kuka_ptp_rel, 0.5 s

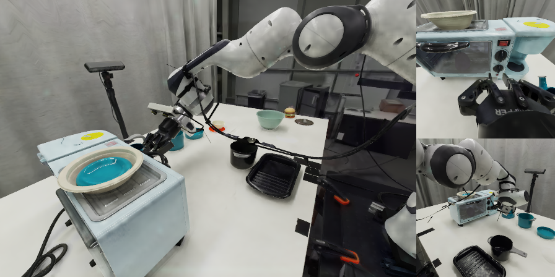R joints -6 56 7 -70 62 113 61, 760 187 113, 8 87 -49, 99 -11 -2, 37. Camera 287 492 443, 49 -74 -45, -84 -54 -3

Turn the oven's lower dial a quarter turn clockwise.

PTP_REL {A1 0.18, A2 0.79, A3 0.41, A4 0.78, A5 -0.21, A6 0.17, A7 0.16}
GRIP(36.4)
